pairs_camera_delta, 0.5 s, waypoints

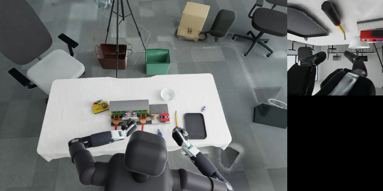R 245 234 1118, 25 -53 81, -96 -27 12, 37, tips 17 12 127, 21 78 147, 6 39 86, -11 34 83, -29 33 81. L -99 182 1174, -6 -62 79, 100 -4 4, 14, tips -35 15 128, -32 63 143, -11 34 85, 6 36 82, 22 39 80. Camera 1197, 2 -46 -89

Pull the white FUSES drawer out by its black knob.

R: position x=+0 y=+0 z=+0 rotation rx=+0.0 ry=+0.0 rz=+0.1 grip=+8 | L: position x=+1 y=+17 z=-9 rotation rx=-0.1 ry=+0.4 rz=+0.2 grip=-14 ring ring_x=+0 ring_y=+0 ring_z=+0
